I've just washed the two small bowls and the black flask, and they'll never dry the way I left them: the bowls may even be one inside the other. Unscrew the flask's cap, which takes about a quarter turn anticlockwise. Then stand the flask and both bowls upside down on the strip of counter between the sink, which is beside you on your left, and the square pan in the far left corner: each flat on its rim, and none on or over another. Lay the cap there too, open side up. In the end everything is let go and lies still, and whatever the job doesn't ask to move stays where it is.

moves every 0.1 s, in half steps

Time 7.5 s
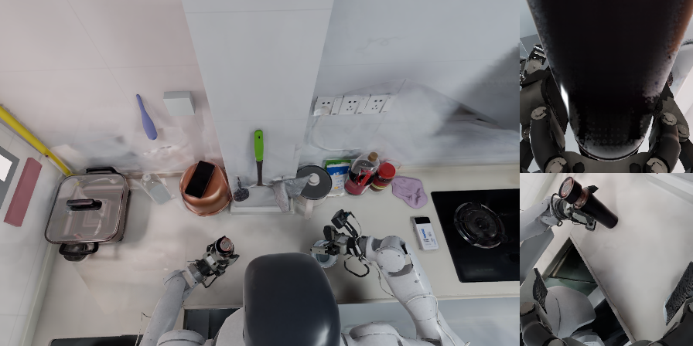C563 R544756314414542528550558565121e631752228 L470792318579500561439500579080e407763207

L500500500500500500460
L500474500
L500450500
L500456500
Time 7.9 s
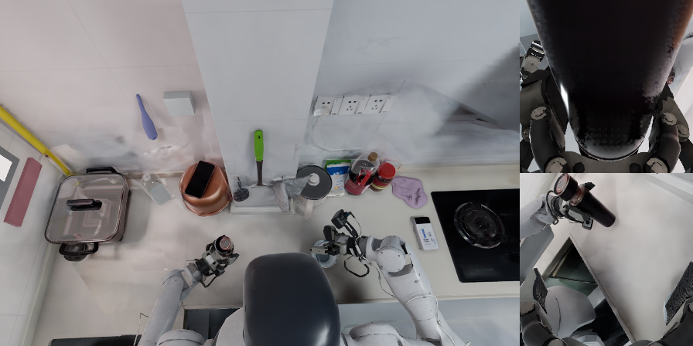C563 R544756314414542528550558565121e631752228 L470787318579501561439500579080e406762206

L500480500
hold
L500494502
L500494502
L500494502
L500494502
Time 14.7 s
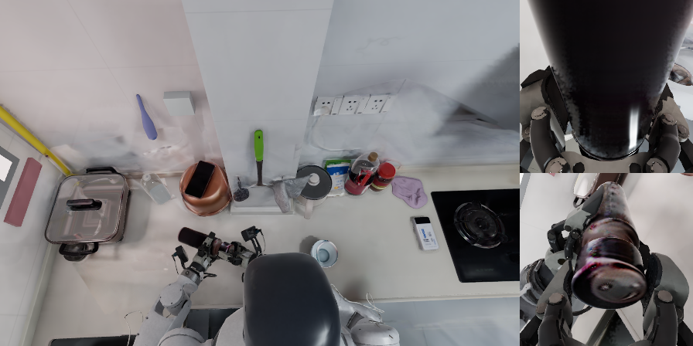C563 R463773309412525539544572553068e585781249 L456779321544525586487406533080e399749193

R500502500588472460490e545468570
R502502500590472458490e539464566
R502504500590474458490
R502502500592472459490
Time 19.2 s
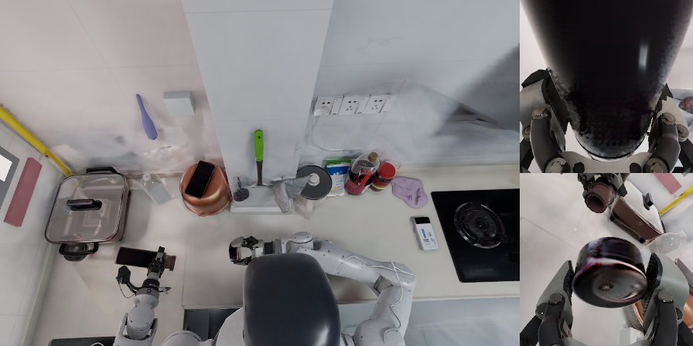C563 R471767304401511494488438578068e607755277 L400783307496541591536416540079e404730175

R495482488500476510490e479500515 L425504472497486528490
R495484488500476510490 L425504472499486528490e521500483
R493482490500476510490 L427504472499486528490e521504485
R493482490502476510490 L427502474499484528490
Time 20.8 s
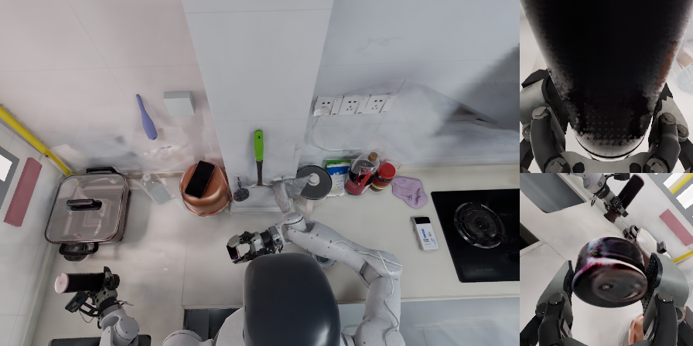C563 R471762302407500462471436571068e597752285 L343787288439520577567462564079e406735175

L429512482495486524490
L429514484495486524490e493534526
L430516489495488522490e493536528
L426516488495488520490
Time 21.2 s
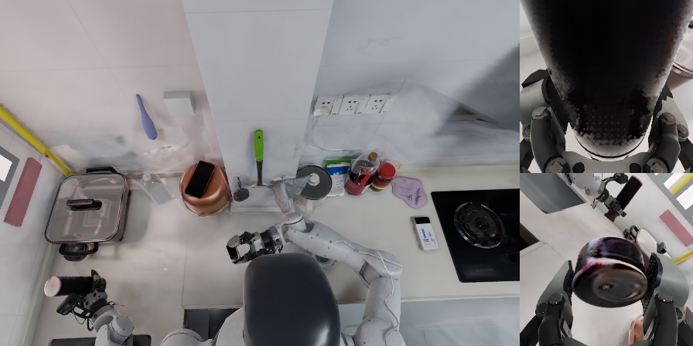C563 R471762301408500462471436571068e597752285 L331789286431513571567473570079e404740180

L426518488495488520490
L428520492495488520490
L430522495493488518490
L430522499493488518490
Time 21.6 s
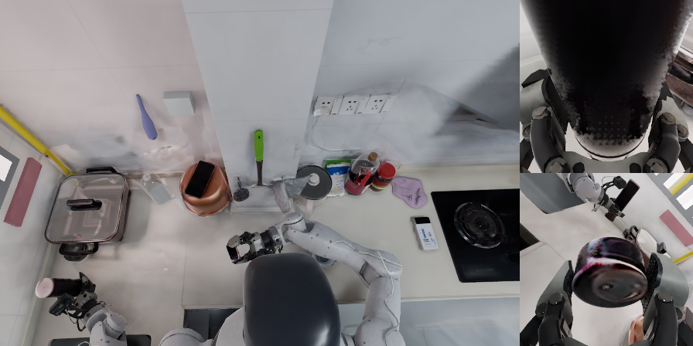C563 R471762301408500462471436571068e597752285 L315794283424506564563486576079e401746189

L430524501493486518490
L434530503491486516490
L436530507491488514490
L460516506496492508490
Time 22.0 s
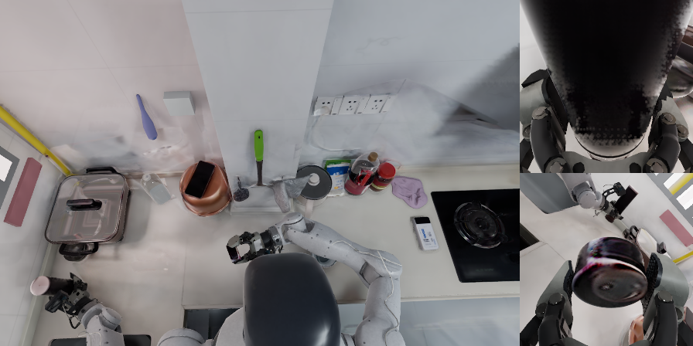C563 R471762301408500462471436571068e597752285 L303800284418502557557496582079e398752200

L474514505498496506490
L478520503498496506490
L480524501496496506490
L488522503
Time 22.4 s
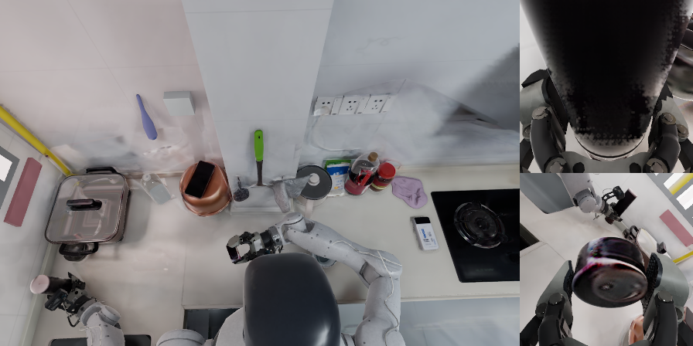C563 R471762301408500462471436571068e597752285 L299804284417501556556500583079e398755207

L492524502
L496526500
L498522500500496502490
L498518500
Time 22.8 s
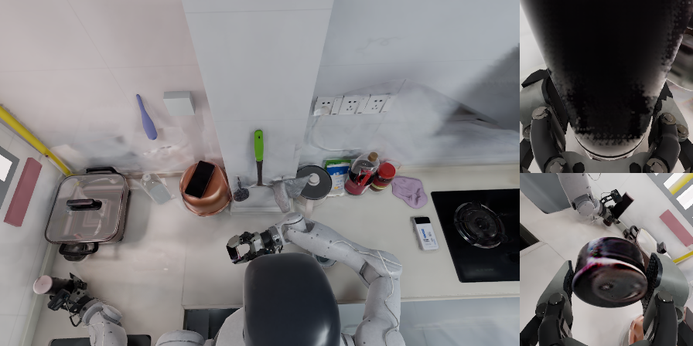C563 R471762301408500462471436571068e597752285 L298809284416501555555500584079e399758212

L498514502
L500510500
L500510500
L500510500
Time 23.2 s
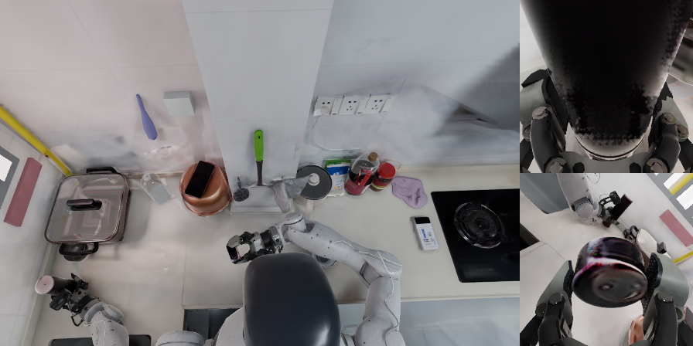C563 R471762301408500462471436571068e597752285 L298811284416500554554500584079e399759214

L498510500
L500508500
L502508500
L504510498
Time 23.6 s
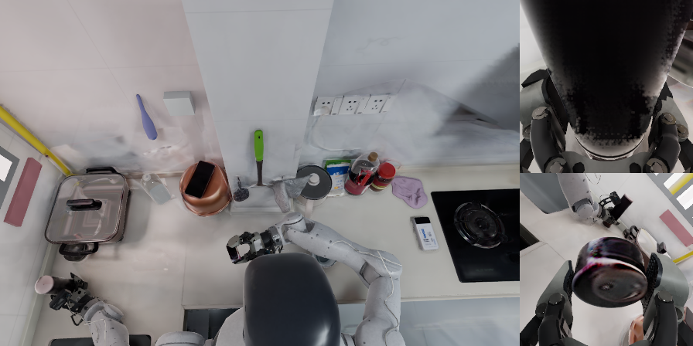C563 R471762301408500462471436571068e597752285 L297811285416499554554500584079e399760216

L504510498
L504510496
L504510496
L504510496
L504510496
L504510496
L504510496498500500540
L504510496498500500540
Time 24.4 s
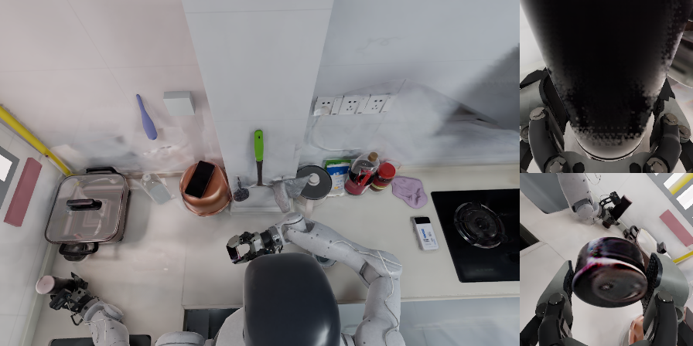C563 R471762301408500462471436571068e597752285 L297811285416499554554500584093e399760216

L504512496498500498537
L504512496496500498518
L527500481
L548486466
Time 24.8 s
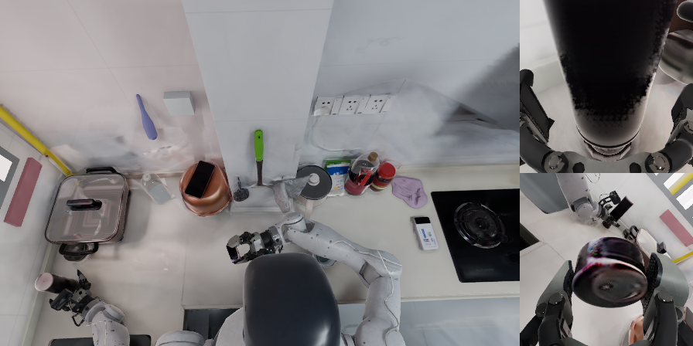C563 R471762301408500462471436571068e597752285 L300810284416500554554500584120e400758211

L558478459
L558476459
L558476461
L560474465498504500500
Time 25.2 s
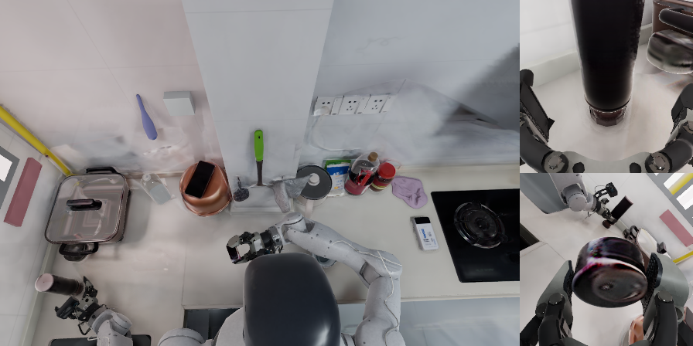C563 R471762301408500462471436571068e597752285 L310805277416500555555500584120e402754196

L563474477494512496500
L565474485490518494500
L564474497486526493500
L566474505484530491500
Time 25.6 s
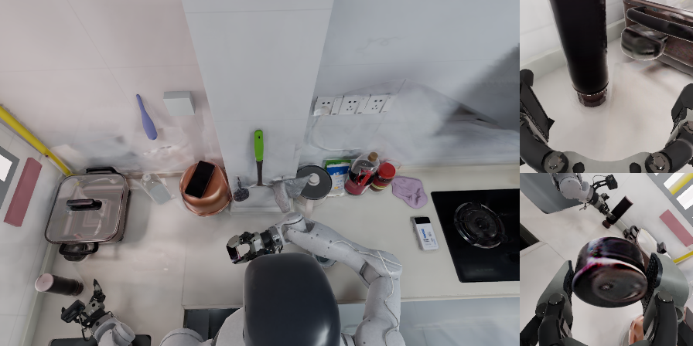C563 R471762301408500462471436571068e597752285 L325798276426508567567502574120e402741183

L566474507484532491500
L566474507484532491500e498428464
L564474507484532491500e501430470
L564472507484532491500
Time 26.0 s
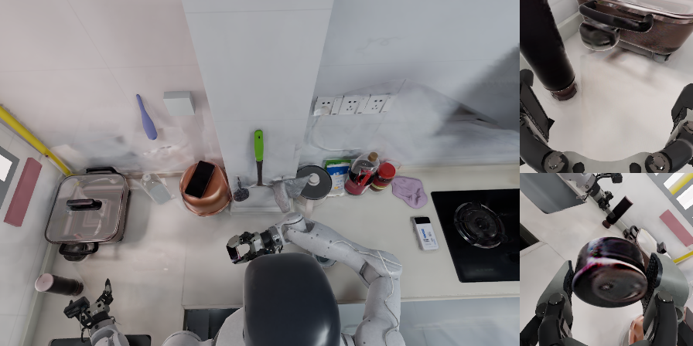C563 R471762301408500462471436571068e597752285 L338792279445519581583503556120e401727176

L564476505484532491500
L564476507486532491500
L562476507487530489500e527472471
L564476507487530489500e536488468
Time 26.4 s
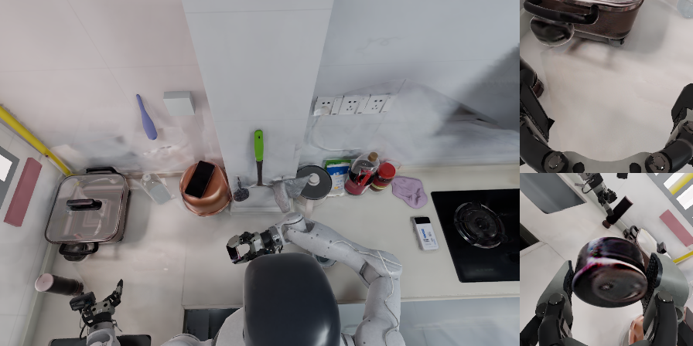C563 R471762301408500462471436571068e597752285 L353788281468531589594500534120e402716173

L558470505490526492500
L560474509491526490500
L562478507489528487500e521496483
L564478509491528490500e525512481
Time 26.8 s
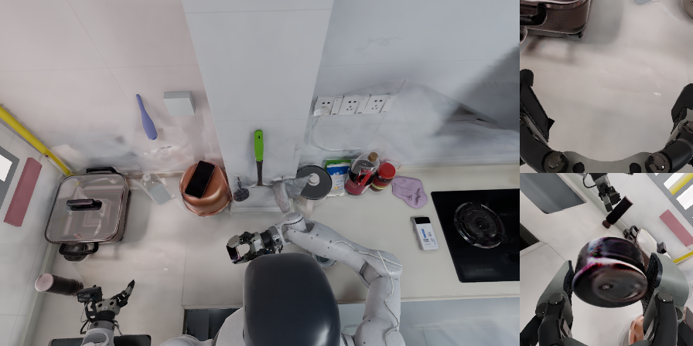C563 R471762301408500462471436571068e597752285 L367783283491540591599493513120e406713170

L558472511495524490500
L564476511495526488500
L564482509493526486500e508512494
L564484509493524486500e512528495
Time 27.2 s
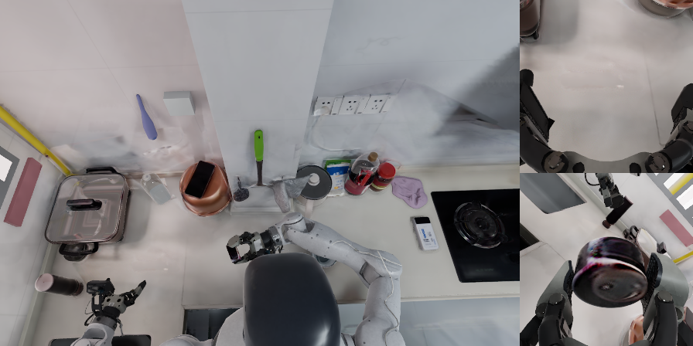C563 R471762301408500462471436571068e597752285 L381778286513544589598483494120e407713169

L559474513497522486500
L563478513495524486500
L566484511495524486500e494520506
L568486509495522484500e500534504
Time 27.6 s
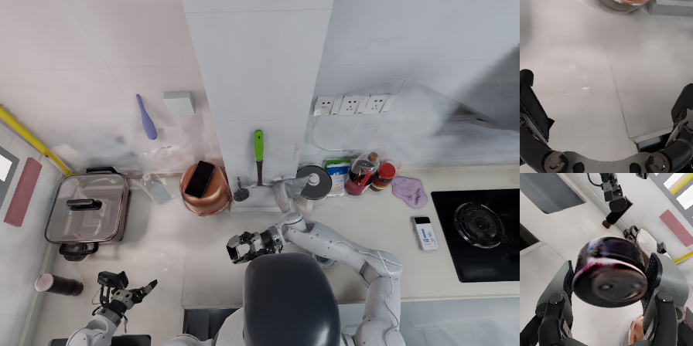C563 R471762301408500462471436571068e597752285 L394774288533545583593471478120e405715170

L563480515499520482500
L567484513497522482500
L570488511495522484482e483520517
L570490509495522482482e489530515
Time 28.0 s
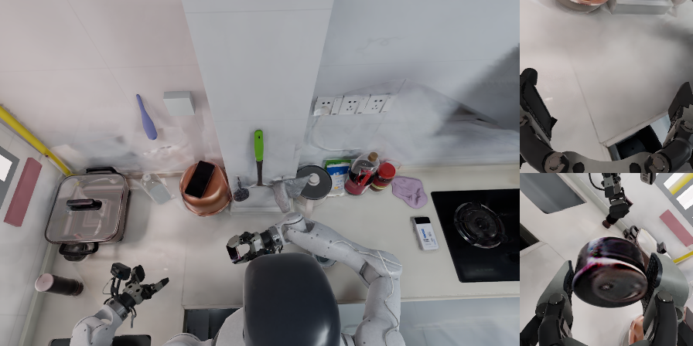C563 R471762301408500462471436571068e597752285 L409771290551542575584459465110e402718173

L567482513499520480488
L568488511497520480500
L572492510497520480500e479518525
L572494510497520480500e483526525
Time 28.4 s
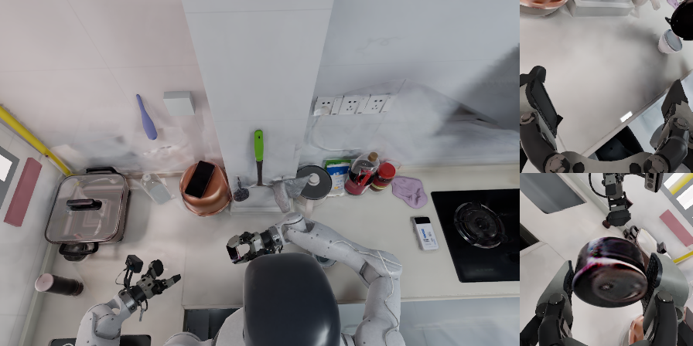C563 R471762301408500462471436571068e597752285 L421768292565535567573448456103e398721177

L571488514499518478500
L572490512497518478500
L572492510497518478500
L572492510497518476500e476520541
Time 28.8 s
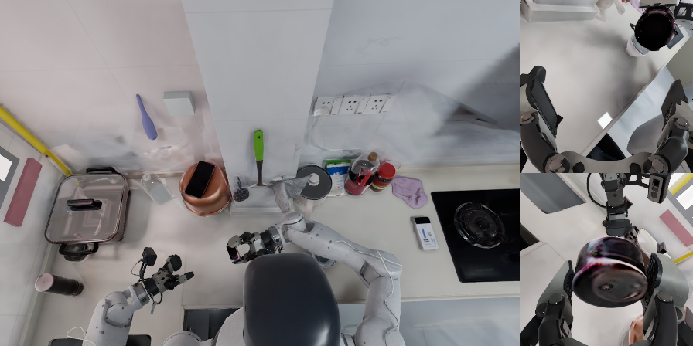C563 R471762301408500462471436571068e597752285 L437765295580522556556436447103e392723186

L572492510497518476500e478524543
L570492511497516478500
L540496508499510488500
L530500505498508490500
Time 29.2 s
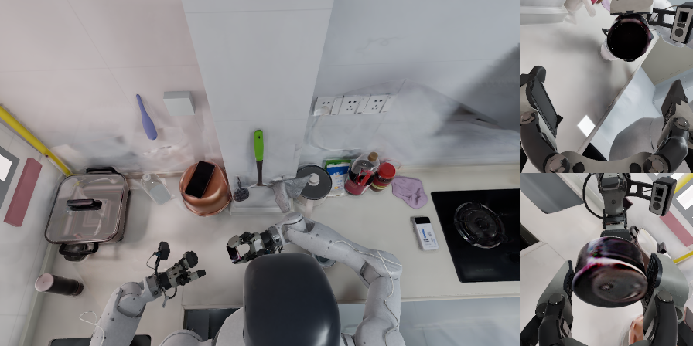C563 R471762301408500462471436571068e597752285 L449763296587512548541430442103e388727193

L534498508499508488500
L542498506497510488500e493522528
L536498506498508490500e497526522
L528498507498506490500
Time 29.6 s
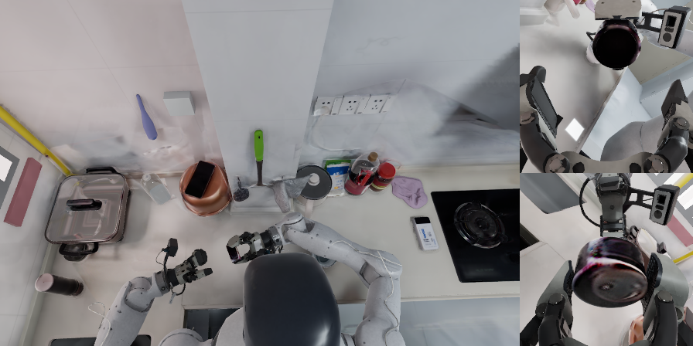C563 R471762301408500462471436571068e597752285 L455762297590506542533426441103e387729198

L522498505498504492500
L516500505498504496500e502518510
L514502505498502496500e506522504
L510500504500502496500
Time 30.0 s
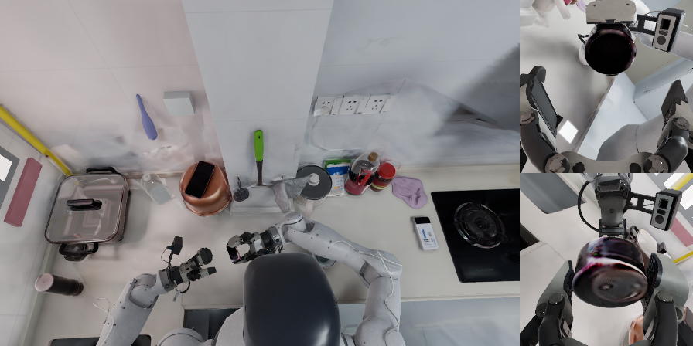C563 R471762301408500462471436571068e597752285 L460762298592502539527425440103e386732201

L510502502
L508502504498502496500
L510502504
L508502504e512526497
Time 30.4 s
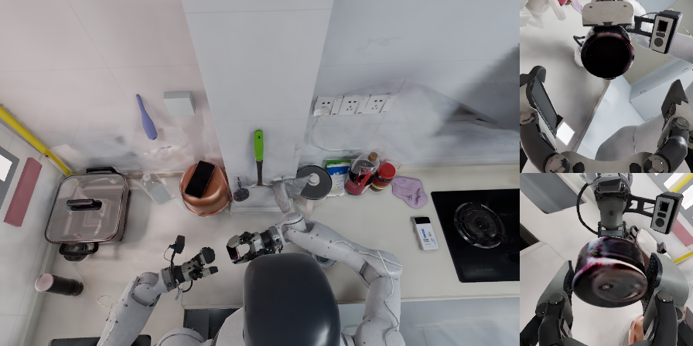C563 R471762301408500462471436571068e597752285 L461761298593501537525424440103e386733203

L504502502e512524493
hold
hold
hold
L525502511
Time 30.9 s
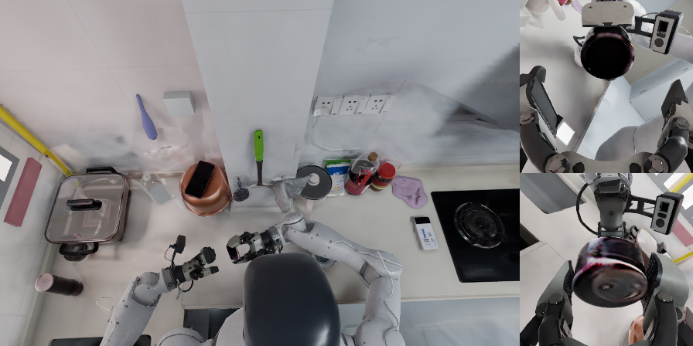C563 R471762301408500462471436571068e597752285 L463762299593501538525424440103e388737202

L551502523
L563496525
L561496525e519550527
L549496520e521548521
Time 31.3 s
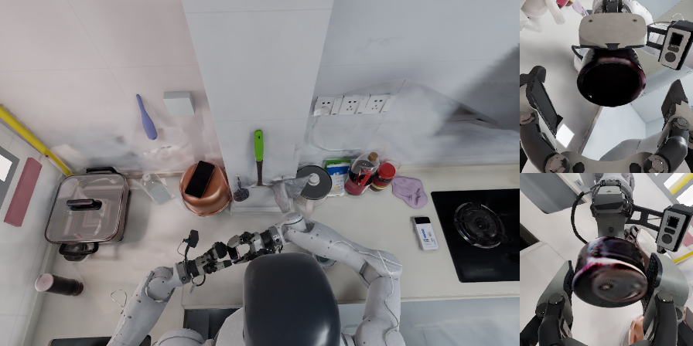C563 R471762301408500462471436571068e597752285 L474762304592501538525424441103e389743207

L541496514
L522500507500502498460
L508500502500500498460
L500502502500500500460
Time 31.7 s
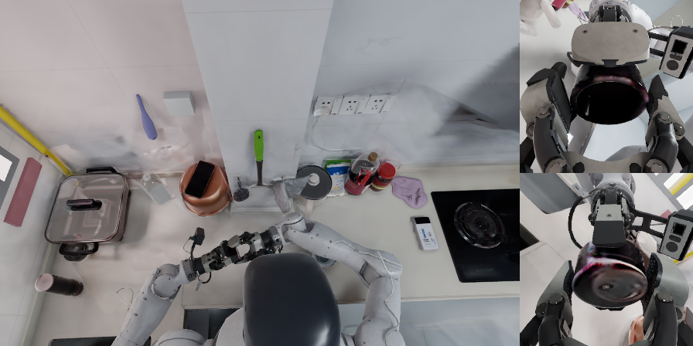C563 R471762301408500462471436571068e597752285 L477762305593500538524424440071e391747209

L500500500500500500460
L500500500500500500460
L500500500500500500460
L500500498500500500460
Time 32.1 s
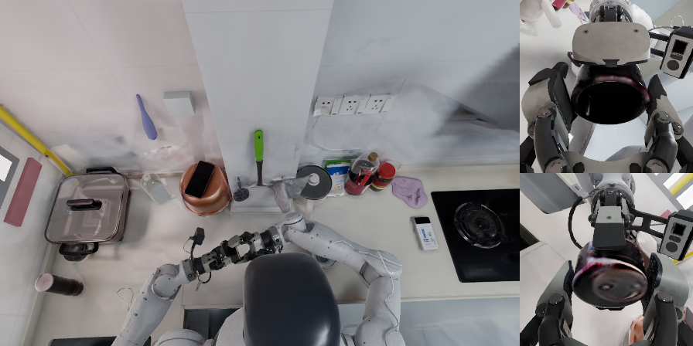C563 R471762301408500462471436571068e597752285 L477762305593500538525424440069e391747209

R500502500500500500533
R500502502500500500533
R522500509500500500528 L475502489
R543500518500500500510 L445502479
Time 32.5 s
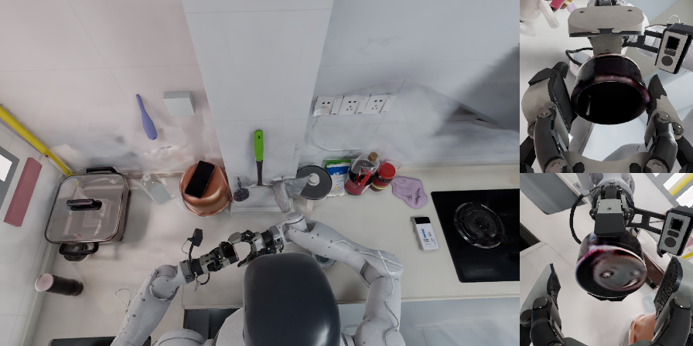C563 R473761302408500461471436571098e599752285 L474761303593499537523424439069e390745207

R553504523494502492500 L431512477496498508490
R551506519491504486500 L431518477493498514490
R549506514487504481500 L431522477491498516490
R547506512483504477500 L431526479489498519490e502470466
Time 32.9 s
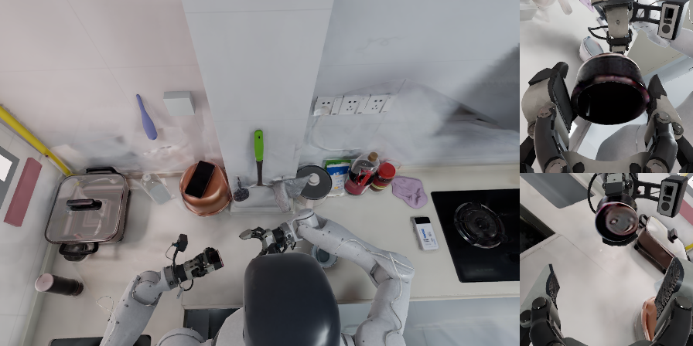C563 R483763305408507463465446577100e606748283 L461764299592509538530424443069e387735201

R547506512483504475500 L431526477489498521490e506478464
R548504510485504475500 L429522480491496520490
R547506512483504475500e536450502 L429524480489496521490
R546506510483506475500e534442506 L431524479489498521490
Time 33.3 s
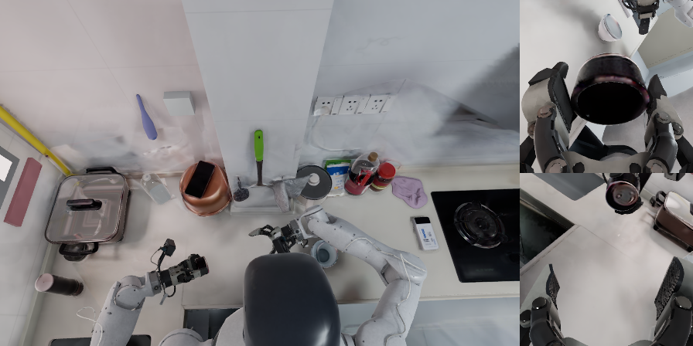C563 R492764306409518463459464584100e612742282 L448768294590525537542425449069e388731195

R550512510485506473500 L431522479489498521490
R550510508485504475500 L429522478489496521490e511498477
R548510510483506475500 L429522480489496521490e513502479
R546510510483506475500e522442503 L429520482491496520490
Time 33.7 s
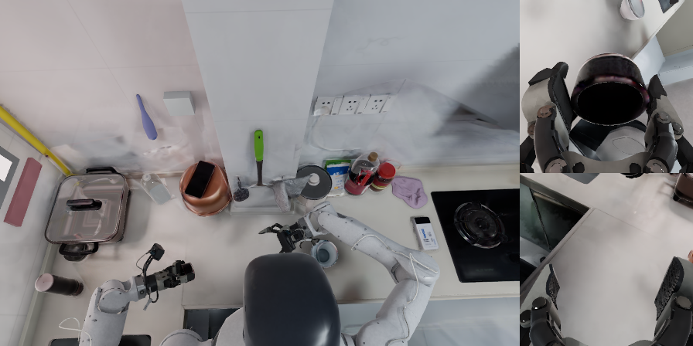C563 R501767308411529464458482589100e617734282 L434773289584540535553429455069e390728191

R548510508483506475500e520432503 L429520480491498520490
R550512510485508473500 L431522479489498521490
R548512510485510473460 L431522479489496521490
R548512510485510473460 L431522479489496521490
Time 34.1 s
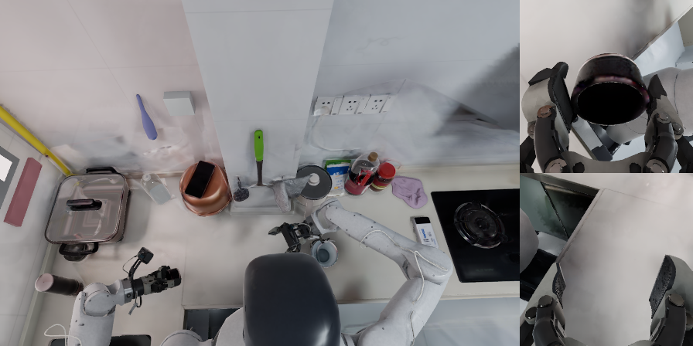C563 R510769309416540465462501592079e620721283 L421777285577555533564434460069e390726190

R550512510487510475460 L429522476489496521490
R550512510487510475467 L429522476489498521490
R548512510485512475479 L429522478489498521490
R548514510487512473490 L431520479489498521490e490466503
